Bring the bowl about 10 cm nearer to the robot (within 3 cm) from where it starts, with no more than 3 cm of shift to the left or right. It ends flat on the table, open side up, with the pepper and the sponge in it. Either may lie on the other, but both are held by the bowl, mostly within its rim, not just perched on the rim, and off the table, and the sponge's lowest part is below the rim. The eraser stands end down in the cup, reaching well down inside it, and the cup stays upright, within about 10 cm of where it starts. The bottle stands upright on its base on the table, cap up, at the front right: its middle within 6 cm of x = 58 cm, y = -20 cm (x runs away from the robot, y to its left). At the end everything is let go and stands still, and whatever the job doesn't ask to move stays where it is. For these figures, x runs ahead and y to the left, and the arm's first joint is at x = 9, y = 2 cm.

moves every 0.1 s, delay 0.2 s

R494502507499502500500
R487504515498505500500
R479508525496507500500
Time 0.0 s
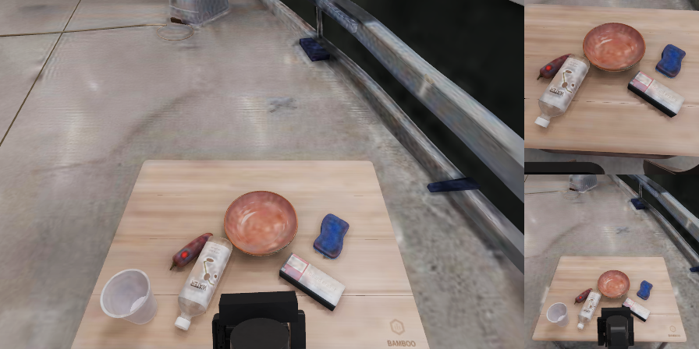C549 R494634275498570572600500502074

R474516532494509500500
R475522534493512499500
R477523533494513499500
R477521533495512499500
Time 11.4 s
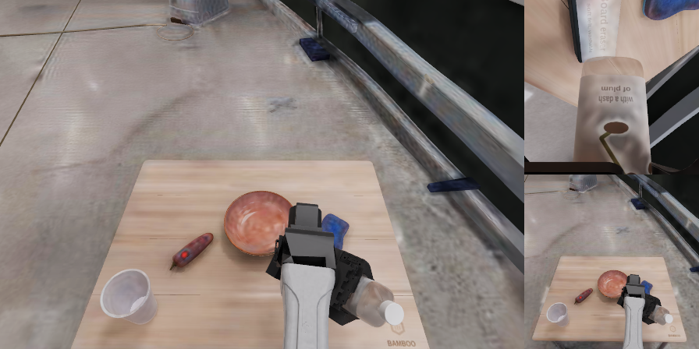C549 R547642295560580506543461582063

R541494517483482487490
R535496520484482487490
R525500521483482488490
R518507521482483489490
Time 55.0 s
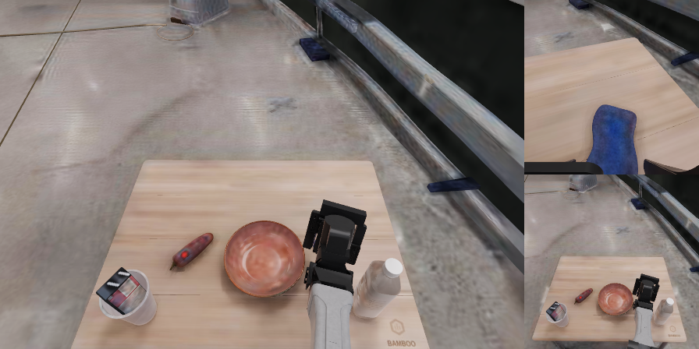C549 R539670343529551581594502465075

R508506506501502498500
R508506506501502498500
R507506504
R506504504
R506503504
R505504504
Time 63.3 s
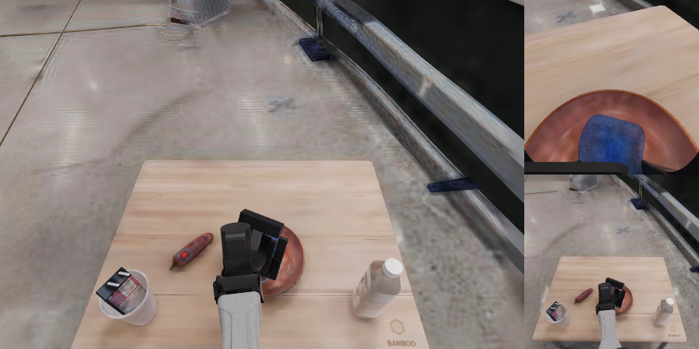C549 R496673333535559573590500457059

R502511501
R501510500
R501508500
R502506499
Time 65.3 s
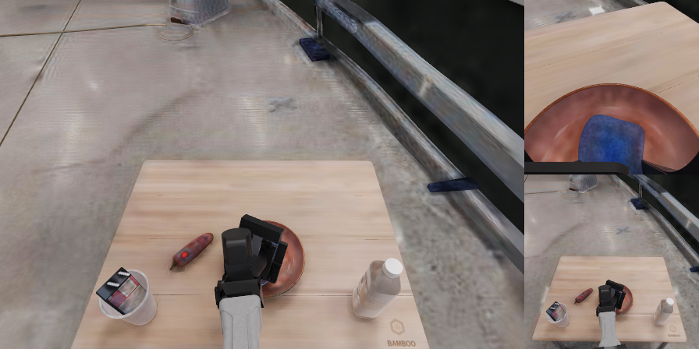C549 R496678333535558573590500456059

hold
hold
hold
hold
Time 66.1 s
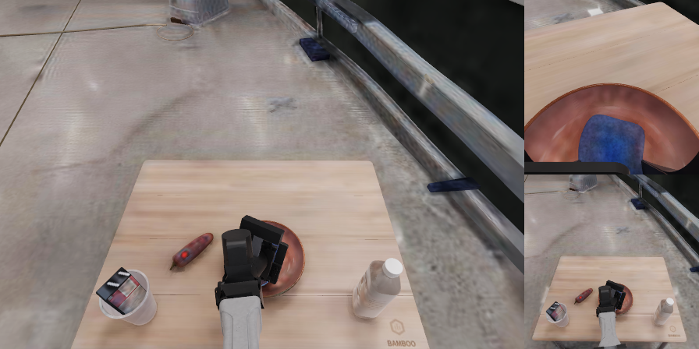C549 R496678333536558573590500455074

hold
hold
hold
R499490499
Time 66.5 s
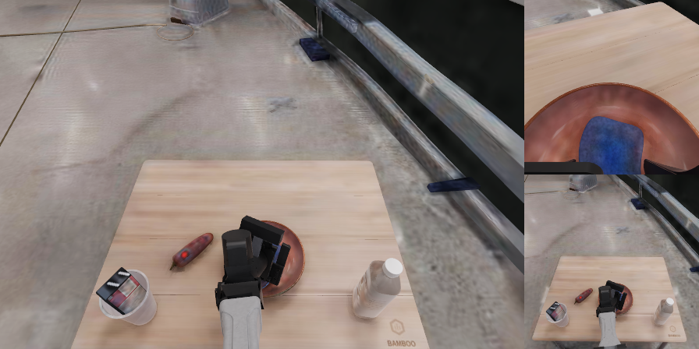C549 R496678333536558573590501455075

R498481498
R496462496
R494443493
R486429494
R488430498503500501500
R479429498504500501500
R468444495502501503500
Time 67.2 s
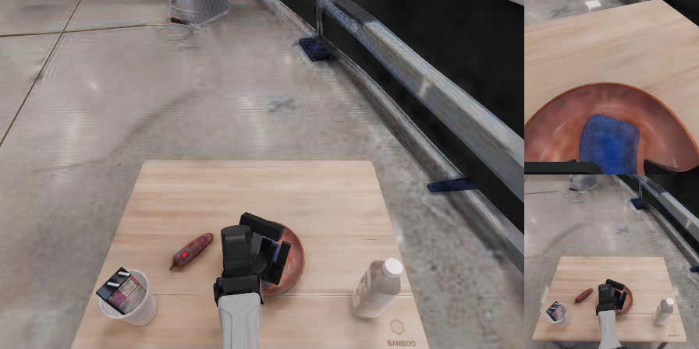C549 R496670332536560572590499456075

R460455493500502505500
R456461493500503507500
R455469494500504509500
R457481494498506510500
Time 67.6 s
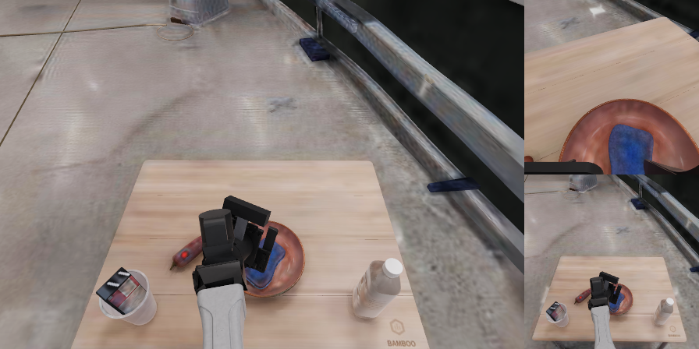C549 R484657334533559574590504456075

R458493494496506511500
R471503492494505508500
R470508492493505509500
R468508494494506512500
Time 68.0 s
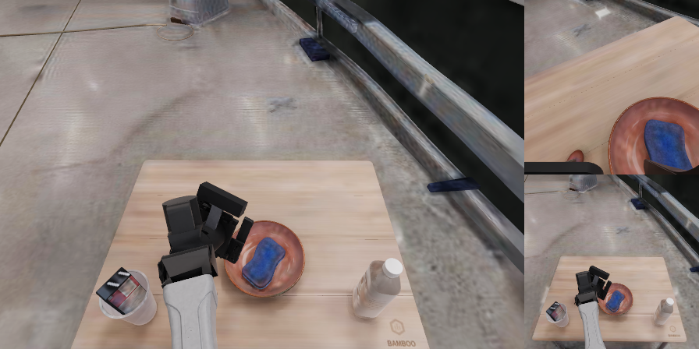C549 R470651335529560575587515454075

R468505497496506512500
R469513496496505512500
R472519495495503512500
R476522497495503511500
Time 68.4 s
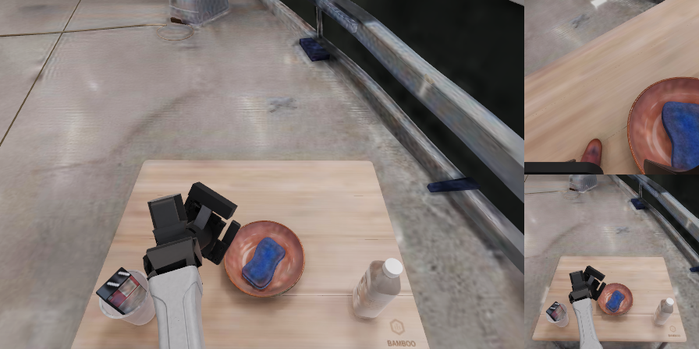C549 R462655336527565571583522448075

R482514497496501509500
R482509498497499507491
R482503498498498506491
R481504499499497505500
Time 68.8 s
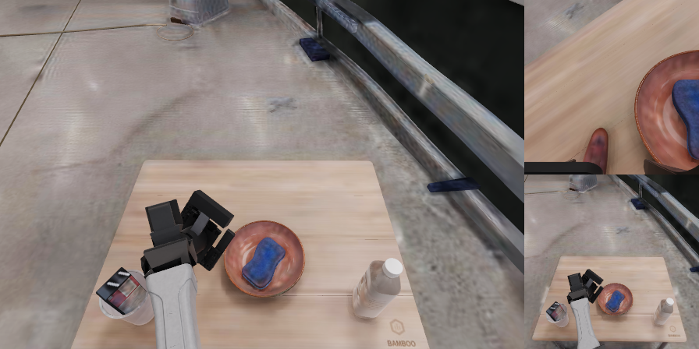C549 R459663336526569568579526444067

R481505500499497505500
R481504500499497504500
R483502501500497504500
R483500502500497504500
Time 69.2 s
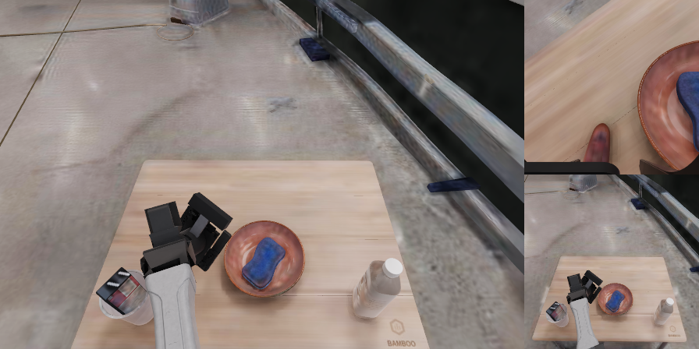C549 R457666336525570567579526444065

R483498503501497504500
R483498504502497504500
R484497504502497504500
R485494504502497504500
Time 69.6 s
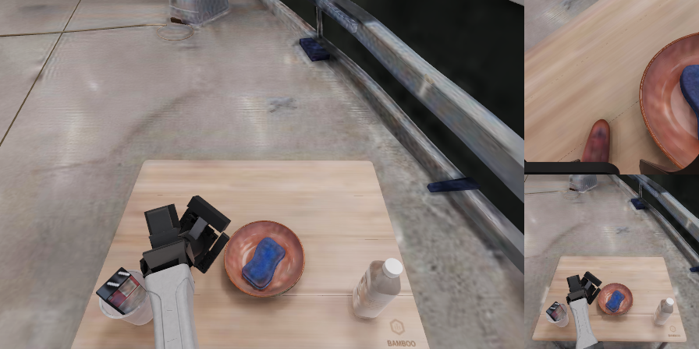C549 R456668336524571566579525444065

R486494503502497504500
R487494503501497504500
R487493502501497504500
R487493502501497504500
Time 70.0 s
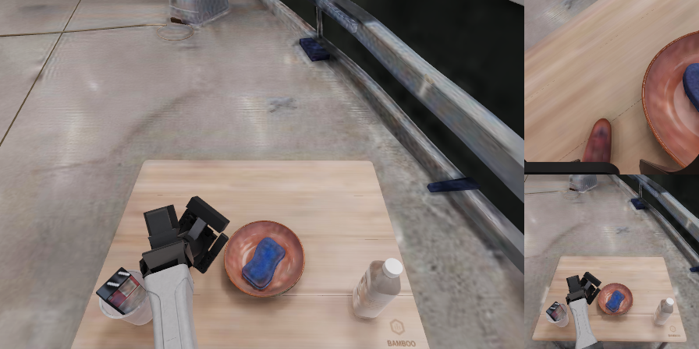C549 R455669337524571566579525444065

R487492502501497504500
R487492502501497504500
R488492502502498504500
R488492502502498504500
R488492502502498504500
R488493502501497503500
R488493501501497503500
R489493501501498503500
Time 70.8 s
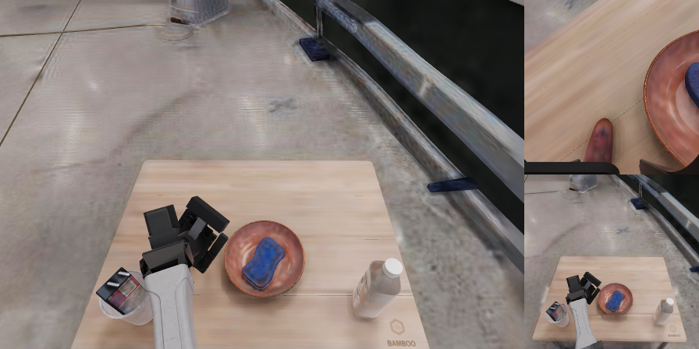C549 R454669337523571566579526444065

R490493501501498503500
R491493502501498503500
R492493502501498502500
R492493502501498502500
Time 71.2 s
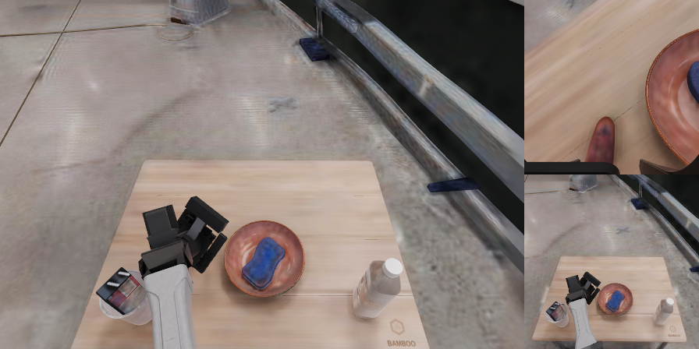C549 R454669337522571567579527445065

R492493502501498502500
R492494501501498502500
R492494501
R492494501
R492494501
R492494501
R492494501
R489501504501497502500
R486508506501496502500
R485518510501496502500
R485525512501496502500
R487523512501497501500
R490518512501497501500
R491508511502497501500
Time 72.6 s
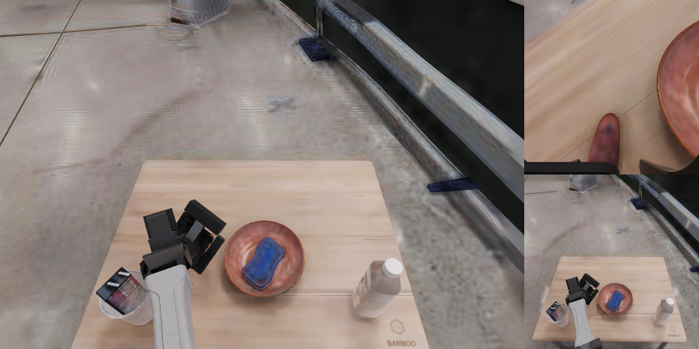C549 R451678339521572566580527446065

R492502509502497501500
R494502507502498501500
R495506504
R496509502499498500500
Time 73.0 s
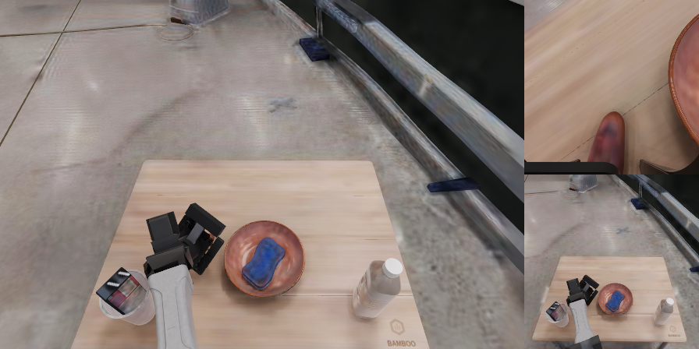C549 R450681341520572567580528446065

R496513502
R496516502498498500500
R497519501497498500500
R497518501497498500460
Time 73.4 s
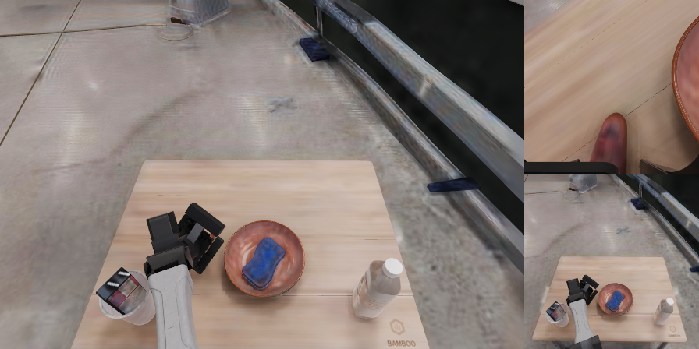C549 R450681341520571567580528447065

R498518500497498499460
R498516499497499500460
R497515499498498500462
R497515499497498501463
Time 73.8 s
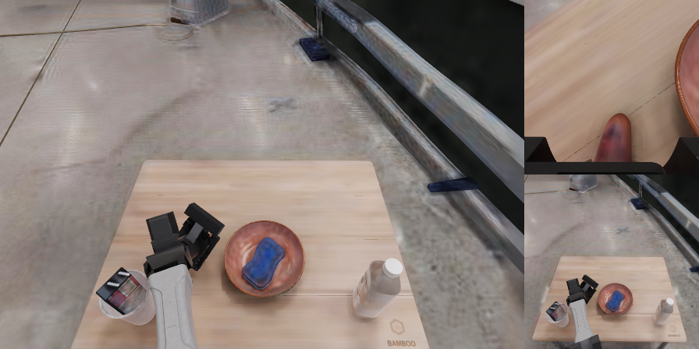C549 R450682342520571567580527447039

R498515499497499500463
R499505498498499501490
R500495498
R502475497500499501490
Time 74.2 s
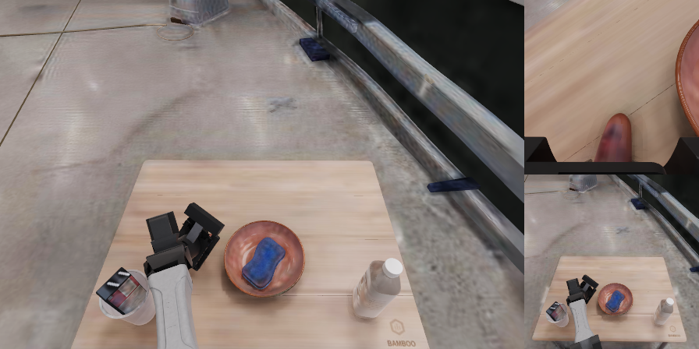C549 R449682342520571567580527447039

R504454496501499502490
R511433494503499502490
R517414493505500503490
R514421493505499503490
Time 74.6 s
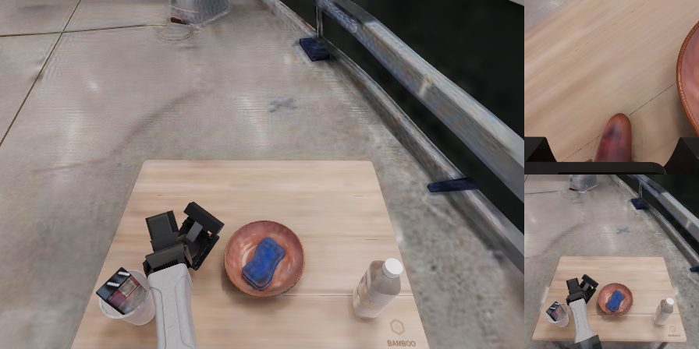C549 R449679341519572567581527447039

R530419492505501503490
R546424488504503502490
R542444486
R545459484499502500490
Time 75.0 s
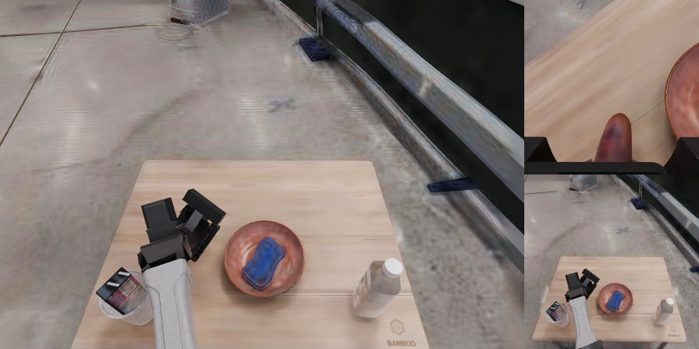C549 R453662341518569570579532448039

R543473483496502500490
R546482481494502499490
R535483483495501499490
R539482483496501500490
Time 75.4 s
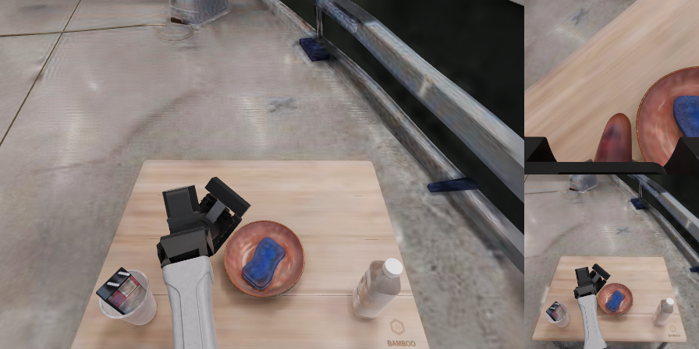C549 R467655340521569569576533444038

R541480484496501500490
R546480484496502501490
R538479486
R538485485497502500490
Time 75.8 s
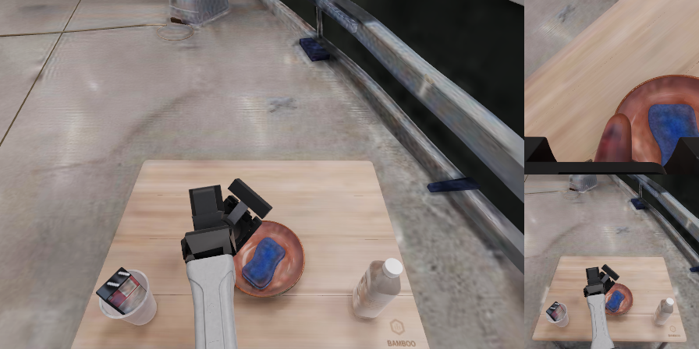C549 R478656339523572565573531439038

R536491483497502500490
R533493484497502501490
R528501488499503501490
R525503493502503501490
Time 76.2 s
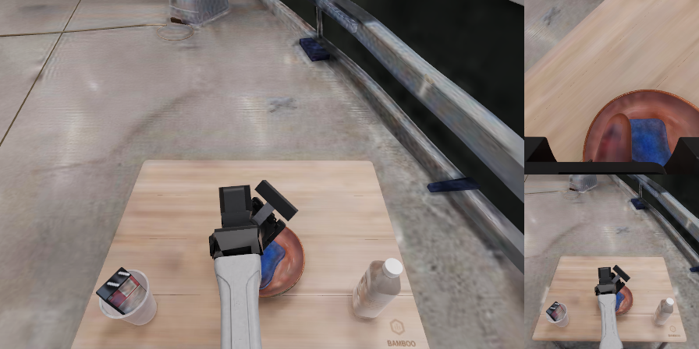C549 R490659336527576560570527434038

R517499495504502501490
R510496499505501501490
R506488504508501501490
R505486505508501501490
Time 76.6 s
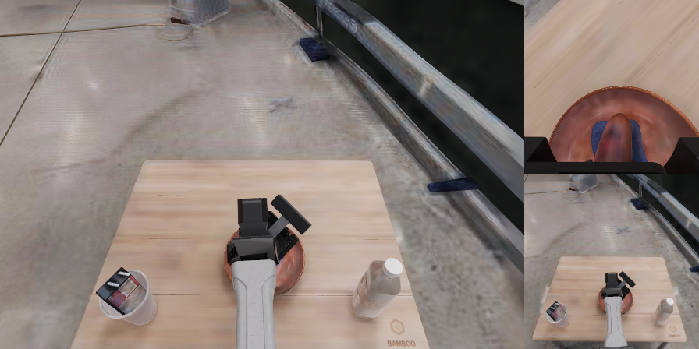C549 R496669333529579554567523430038

R506483503507501501490
R505482503507500501490
R505482503507500501490
R505484501506500501490
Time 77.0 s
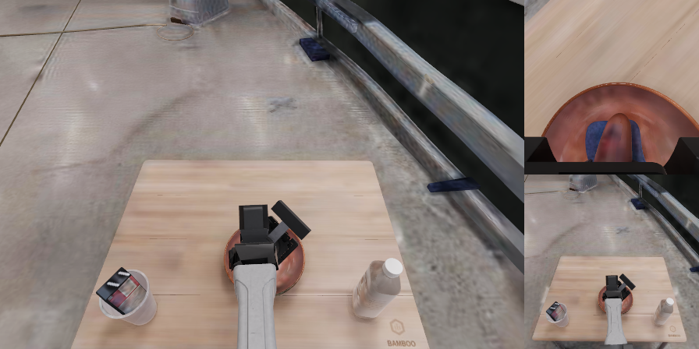C549 R496672334529578556567525431038

R505482501506500501490
R505482501505500501490
R505483500505500501490
R505485499504500501490
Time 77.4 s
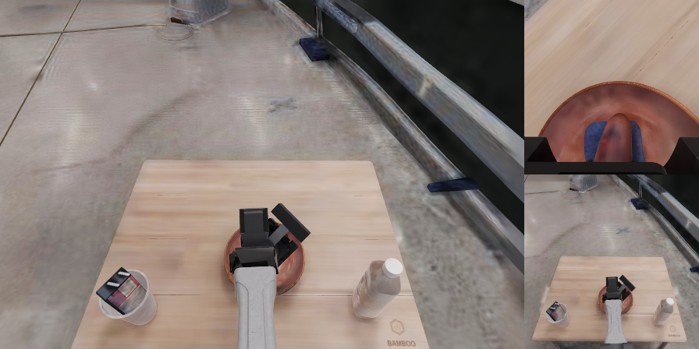C549 R496675335529577557567526431038

R505485498504500501490
R505484498503500501490
R505484497
R505484497
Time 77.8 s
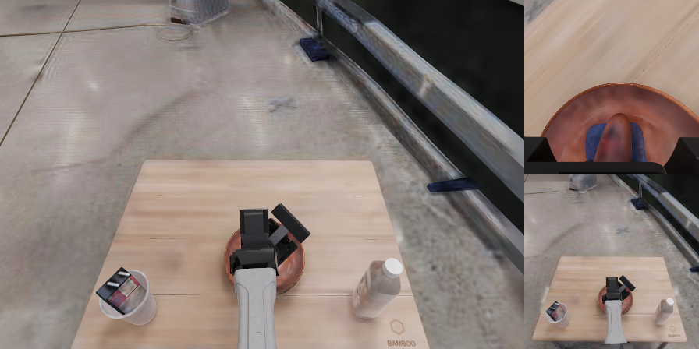C549 R496675335529576558567527431038

R505484497
R505484497
R505484497
R505484497
R505485497
R504486498
R502489499
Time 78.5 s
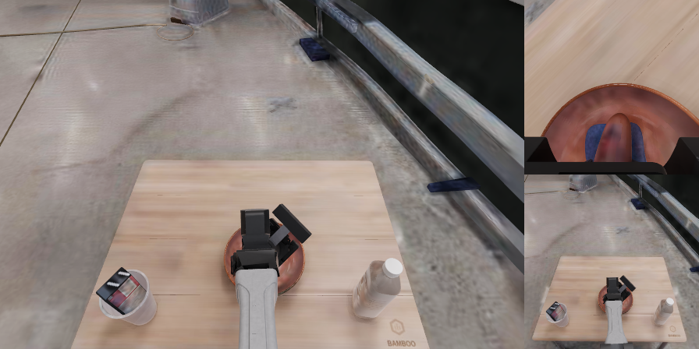C549 R497674335528576559567528431038

R499494499
R498496499
R499496499
R499496499
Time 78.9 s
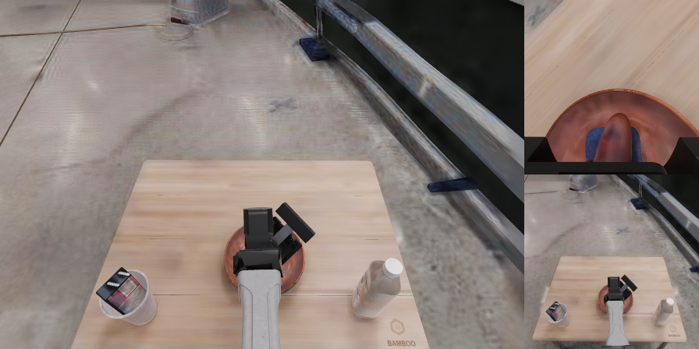C549 R498672335528575560567529431038

R499496499
R499496499
R499496499
R499496499
R499497499
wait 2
R499502498
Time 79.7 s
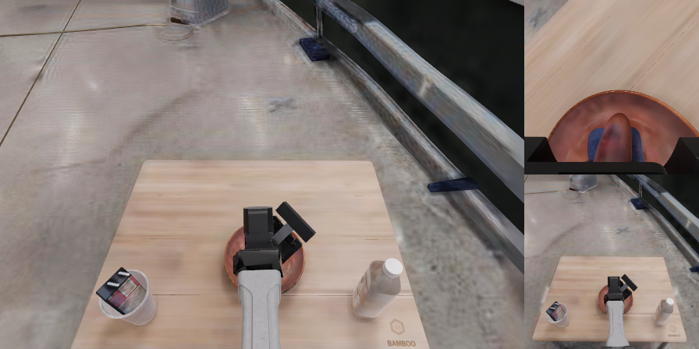C549 R498670335528575560567530432038

R499502499
R499502499
R500502499499500500522
R500502499499500500522
R500502499499500500522
R499502499
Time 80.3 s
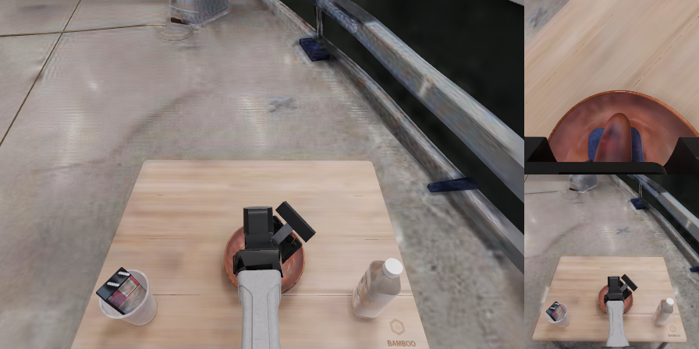C549 R498670335528575560567530432056

R499502499
R500502499
R500502499
hold
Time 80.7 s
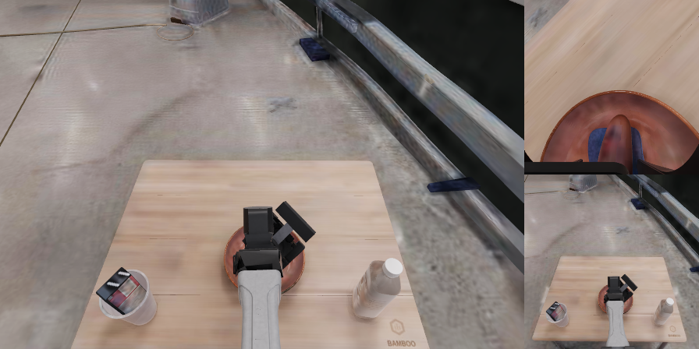C549 R498670335528575560567530432060

R500492495
R501483492
R502464486
R503447482
R502442480501495498500
R501443481502491497500
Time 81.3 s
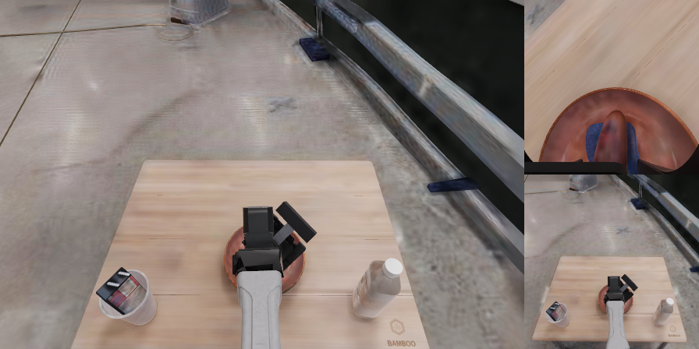C549 R498665331528576558567528431060

R499456479500485495500
R497469476498480493500
R495482473497477491500
R494491469495475489500
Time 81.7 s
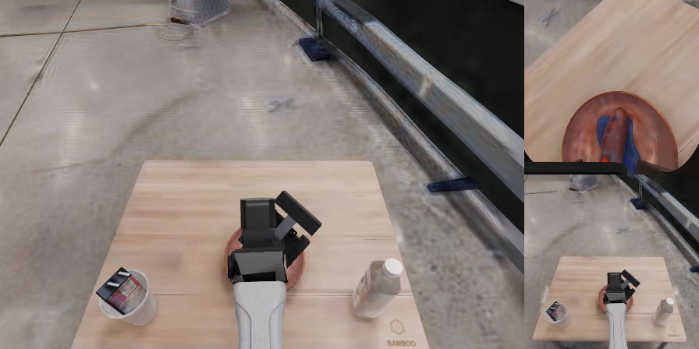C549 R497647325524573564576528441060

R493496468495474489500
R491496471496473489500
R490495472497473489500
R490494476498474489500
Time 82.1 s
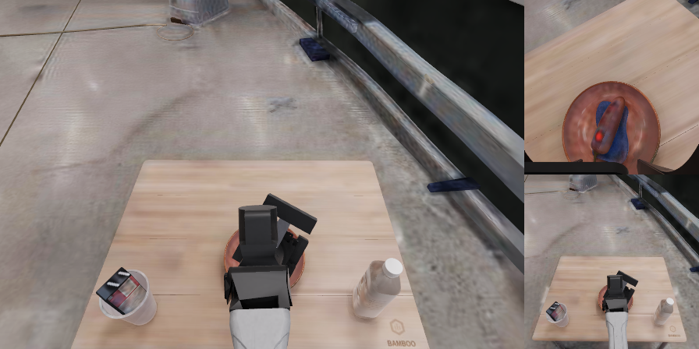C549 R495644314515574566590517460060

R493496484499480492500
R493499486499482493508
R492502487498483494508
R492503487498485494505
